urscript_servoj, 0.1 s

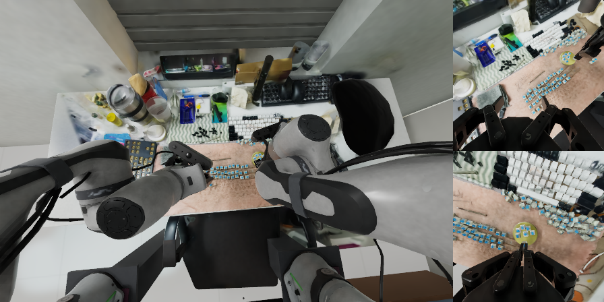R joints 10 18 4 -149 5 163 -10, 404 -256 52, -6 3 -100, 30 -95 -5, 5. L joints 122 -18 -155 -145 48 189 -52, 398 9 122, 33 -24 -91, -58 -82 1, 88. Camera 320 -65 714, 21 -5 -98, -7 -100 4
servoj([0.1764, 0.3184, 0.0629, -2.5924, 0.0956, 2.8500, -0.1811]) # right
rq_move(240) # right
servoj([2.1207, -0.3219, -2.7107, -2.5392, 0.8454, 3.3071, -0.8999]) # left
rq_move(0) # left

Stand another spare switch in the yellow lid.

servoj([0.1772, 0.3487, 0.0644, -2.5854, 0.0972, 2.8786, -0.1812]) # right
rq_move(254) # right
